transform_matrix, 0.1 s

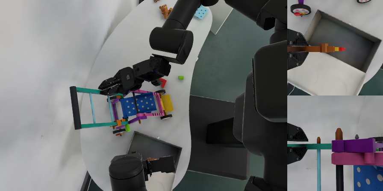R 520 8 261, 80 35 -49, -40 92 0, 12. L 337 244 173, -2 0 -100, -34 94 1, 12. Camera 329 160 963, 5 -23 -97, -98 -21 0
right matrix: -0.452 -0.401 0.796 0.520 -0.199 0.916 0.348 0.008 -0.869 -0.001 -0.494 0.261; gripper: 0.012
left matrix: -0.939 -0.342 -0.021 0.337 -0.342 0.940 0.005 0.244 0.018 0.012 -1.000 0.173; gripper: 0.012

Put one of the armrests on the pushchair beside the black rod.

right matrix: -0.452 -0.402 0.796 0.520 -0.199 0.916 0.349 0.009 -0.869 -0.001 -0.494 0.261; gripper: 0.000
left matrix: -0.928 -0.374 -0.005 0.361 -0.374 0.928 -0.007 0.201 0.007 -0.004 -1.000 0.202; gripper: 0.000
